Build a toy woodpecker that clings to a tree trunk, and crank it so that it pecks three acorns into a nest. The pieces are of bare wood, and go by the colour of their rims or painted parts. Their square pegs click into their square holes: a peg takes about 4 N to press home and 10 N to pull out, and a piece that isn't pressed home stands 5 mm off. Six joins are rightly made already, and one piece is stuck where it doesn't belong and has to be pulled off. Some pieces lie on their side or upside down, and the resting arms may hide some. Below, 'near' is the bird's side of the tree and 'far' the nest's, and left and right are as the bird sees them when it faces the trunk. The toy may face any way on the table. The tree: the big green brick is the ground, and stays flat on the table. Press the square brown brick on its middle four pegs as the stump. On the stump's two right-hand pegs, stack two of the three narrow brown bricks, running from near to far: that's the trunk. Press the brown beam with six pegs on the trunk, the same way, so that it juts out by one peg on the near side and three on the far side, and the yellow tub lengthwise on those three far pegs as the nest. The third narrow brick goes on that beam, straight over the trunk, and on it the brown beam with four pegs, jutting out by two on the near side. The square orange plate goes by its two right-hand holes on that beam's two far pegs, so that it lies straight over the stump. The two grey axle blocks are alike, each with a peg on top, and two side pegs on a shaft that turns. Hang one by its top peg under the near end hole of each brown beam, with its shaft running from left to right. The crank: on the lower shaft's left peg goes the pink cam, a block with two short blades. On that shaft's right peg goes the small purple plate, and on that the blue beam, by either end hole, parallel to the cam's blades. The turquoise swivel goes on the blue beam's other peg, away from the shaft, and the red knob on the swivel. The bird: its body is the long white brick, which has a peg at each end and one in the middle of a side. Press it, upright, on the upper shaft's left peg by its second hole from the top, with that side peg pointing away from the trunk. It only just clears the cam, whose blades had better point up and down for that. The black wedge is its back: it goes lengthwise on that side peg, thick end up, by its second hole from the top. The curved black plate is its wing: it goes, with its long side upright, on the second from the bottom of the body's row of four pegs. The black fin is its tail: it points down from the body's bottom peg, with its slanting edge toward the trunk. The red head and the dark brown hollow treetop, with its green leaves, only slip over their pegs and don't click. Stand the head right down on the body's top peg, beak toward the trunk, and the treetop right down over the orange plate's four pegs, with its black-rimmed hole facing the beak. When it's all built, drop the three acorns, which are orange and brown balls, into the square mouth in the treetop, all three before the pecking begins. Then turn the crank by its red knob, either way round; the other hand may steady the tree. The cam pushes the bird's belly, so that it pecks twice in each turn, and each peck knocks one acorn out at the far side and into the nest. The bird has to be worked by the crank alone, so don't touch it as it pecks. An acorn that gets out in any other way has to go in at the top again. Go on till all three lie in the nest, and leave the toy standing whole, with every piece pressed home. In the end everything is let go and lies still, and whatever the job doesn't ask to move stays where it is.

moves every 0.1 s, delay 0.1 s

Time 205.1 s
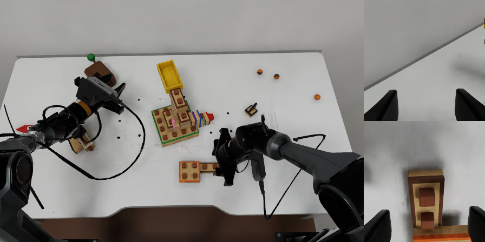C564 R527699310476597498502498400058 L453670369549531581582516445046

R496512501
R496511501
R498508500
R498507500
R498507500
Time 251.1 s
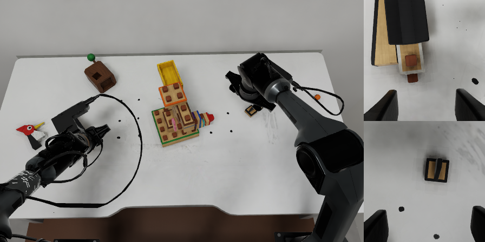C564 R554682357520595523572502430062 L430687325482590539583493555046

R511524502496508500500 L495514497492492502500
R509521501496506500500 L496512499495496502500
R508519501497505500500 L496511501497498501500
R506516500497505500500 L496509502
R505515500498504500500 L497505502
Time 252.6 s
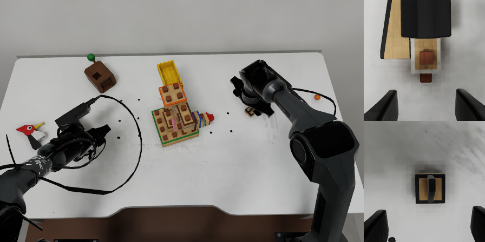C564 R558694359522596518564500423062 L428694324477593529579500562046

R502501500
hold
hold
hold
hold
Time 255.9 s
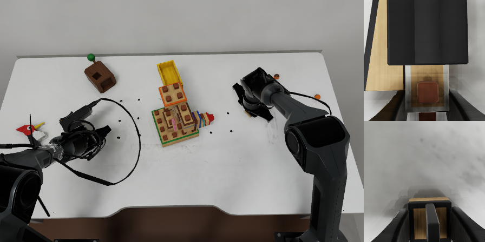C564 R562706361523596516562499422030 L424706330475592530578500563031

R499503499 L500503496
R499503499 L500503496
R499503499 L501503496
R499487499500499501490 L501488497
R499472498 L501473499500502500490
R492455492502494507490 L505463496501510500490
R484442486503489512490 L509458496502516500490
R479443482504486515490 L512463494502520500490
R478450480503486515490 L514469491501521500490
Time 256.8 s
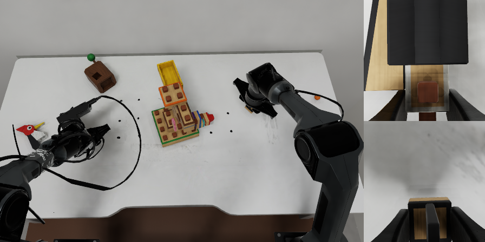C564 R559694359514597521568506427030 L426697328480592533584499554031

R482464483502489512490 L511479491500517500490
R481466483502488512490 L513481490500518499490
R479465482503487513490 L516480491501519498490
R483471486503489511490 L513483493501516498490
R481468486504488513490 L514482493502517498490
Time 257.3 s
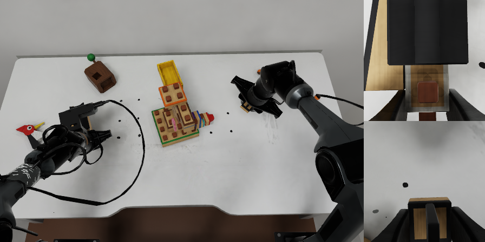C564 R552681352494597524577520440030 L431689325489593536595499531031

R479466484504486514490 L515481491502519497490
R476461481506484516490 L518479490503523497490
R473459480506483517490 L519479490503524496490
R473460478506482517490 L520479491504524496490
R473462477505482517490 L519479491504524495490
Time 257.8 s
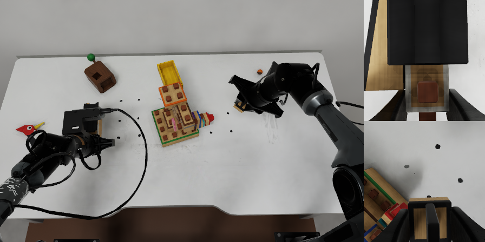C564 R544669346471592527581539456030 L437684321503592538600495504031

R472462476506481517490 L520480491505525495490
R472461476506481518490 L520480491506525495490
R471461476507481518490 L521480492507524494490
R471461475507482518490 L520479492508524494490
R470461475508482517490 L521479493508524494490
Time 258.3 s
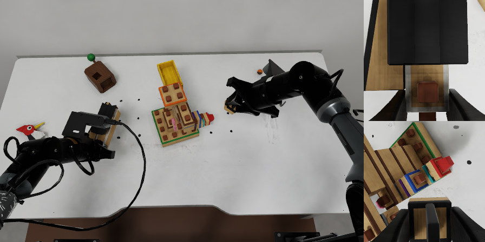C564 R535657338446581524578559479030 L444678318522590538595489471031

R469460474508481517490 L521479493509524494490
R468460473508481518490 L521479493510523493490
R467460472508481518490 L521479493511522493490
R475469478506486513490 L516483495508516495490
R474470477506486513490 L517483495509516495490
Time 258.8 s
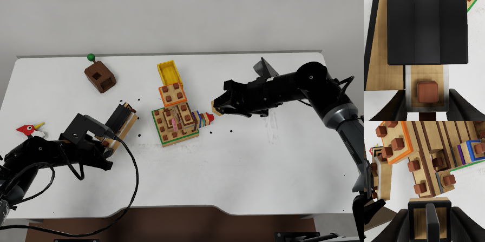C564 R525645331426565518566575500030 L451673315539585536581487443031

R471469475506485513490 L518482494509517494490
R476473479505488511490 L516483496509514494490
R475475479505488511490 L518482495509515494490
R474477479505488511490 L520481494510517493490
R471483479505489510490 L523479492513520493490
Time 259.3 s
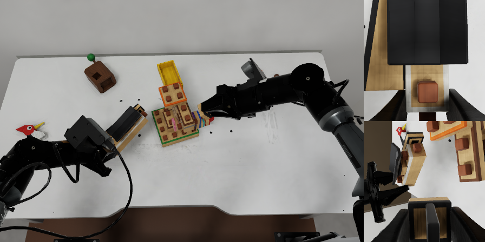C564 R516639325417555511556582512030 L456669313550579535568489427031

R471490480504490509490 L525477492514522492490
R475496485502493506490 L526476493515521492490
R478498491502496504490 L526476493514521491490
R485498496501498503490 L520480495511515493490
R491497498501499503490 L519481497510513493490
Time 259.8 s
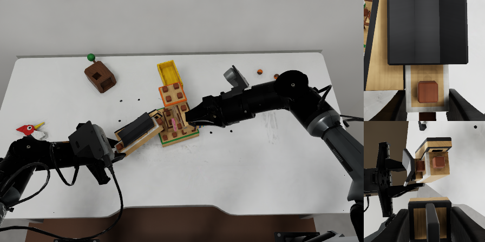C564 R507638319413549504549585519030 L464663310564570531545498411031

R495495499501499503490 L518483499508511494490
R496494499501499503490 L518483500508510494490
R496493499501499503490 L517483500507510494490
R496493499501499503490 L516483501506507494490
R497494499 L516484501504506495490
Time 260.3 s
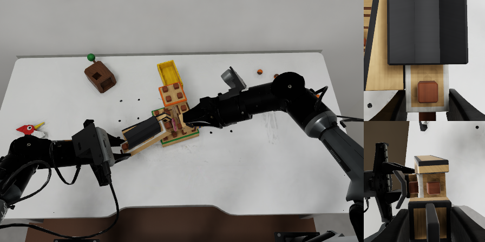C564 R506639319413549504549585519030 L468661310570566529535504406031

R498496499 L516484502503504496490
R498497499 L515485502503503496490
R499498500 L513486502502502496490
L509488503502501496490
L507489503502500496490
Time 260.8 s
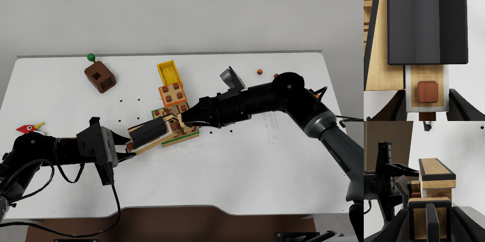C564 R505638318412547504547586520030 L472659310572564526530506405031

L506489503502500496490
L506489503502500496490
L506490502502500497490
L505491502502501497490
L504494501
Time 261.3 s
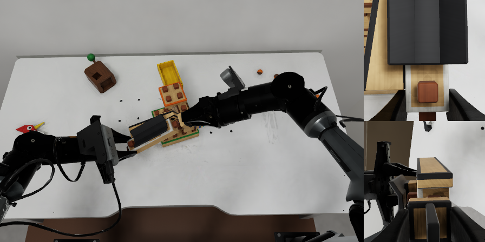C564 R505638319412547504547586520030 L472657310573562527530506405031

L502496500
L501499499
L501500498
L501500498
hold
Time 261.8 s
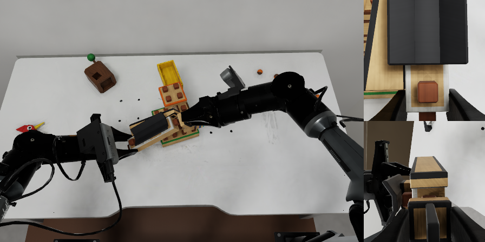C564 R505638319412547504547586520030 L473656311574561528530507405031

hold
hold
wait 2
R498500502500499500490
R497500505501498500490
R497501505
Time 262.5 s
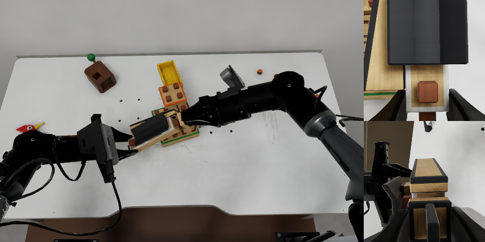C564 R505638319412547504547586520030 L473656310574561527530506405031

R497501502
R497502499
R498501498
R498500498
R499500498
R499500498
R499500498
R499501498
R499500498
R499500498
R499500498
R499500498
R499501498
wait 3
R500500497499499500490
R502500495
R501500495
R499501495
R499501495
R500501495
R500501495
R500501495
R500500495
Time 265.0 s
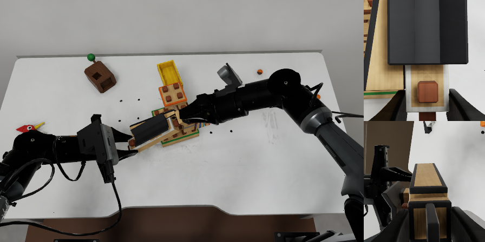C564 R504638321412547504547586522030 L473656310574561527530506405031

R500500496
R499500497
R499500497
R499500498
R499500498
R499500498
R500500496
R501500495
R500501495
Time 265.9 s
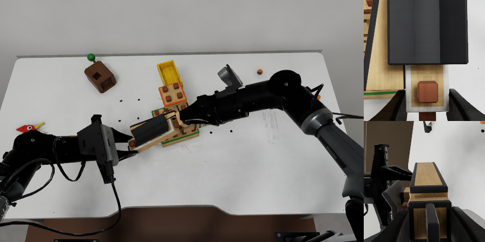C564 R504638320412547504546586521030 L473656310574561527529507404031

R499502496
R500501498
R502500503
R502500503
R502500503
R502500503
R502500503
R502500503
R502500503
R501500502
R501500502
R501500502
R501500502
R501500502
R501500502
hold
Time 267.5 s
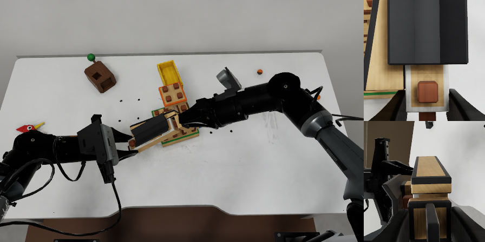C564 R503638318412547502546586521030 L473656310574561527529506405031

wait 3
R499501502500499499490
R498501503
R497502503
R496503502
R495504501
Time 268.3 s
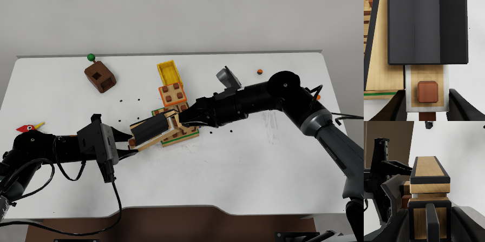C564 R503638318412547502546586522030 L473656311574561528530507405031

R494505500
R494504500
R494504500
R495504500
R495504500
R495504500
R495504500
R495504500
R496502499
R496502499 L502499499
R497502499 L502499498
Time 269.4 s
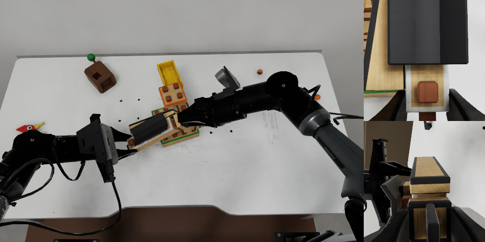C564 R503639319412547502547586522030 L473656311574562528530507405031

R500499499 L502499498
R503497500 L502499498
R504498502 L502499498
R504498505500498501490 L502499498
R503500505
R501501503
R501500503
R502499504
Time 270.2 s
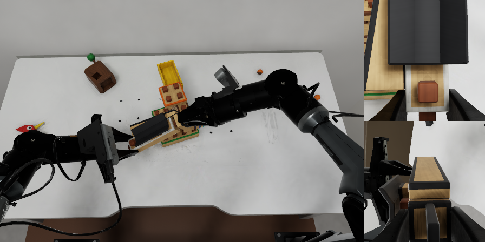C564 R503639319412547500546586522030 L473656310574561527530506405031

R502499504
R502499504
R502499504
R502499504
R502499504
R501499503
R501499502
R501499502
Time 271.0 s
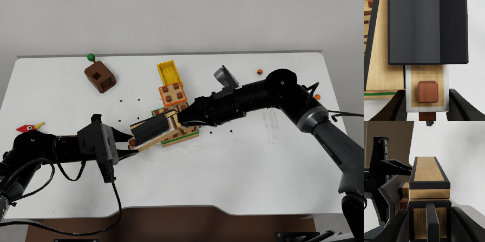C564 R503639319411547500545586523030 L473656310574561527530506405031

R501499502
R501499502
R501499502
R501499502
R501500502
R501500502
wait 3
R501500499500501499490
R501499499499501498490
R499500498
R498501498
R496502497
R495503497
R496502497
R497502497
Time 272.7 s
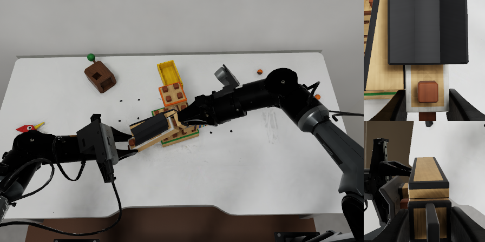C564 R503639319412547500546586522030 L473656311574561528530506405031

R497502497
R497502497
R497502497
R498502498
R499501498
hold
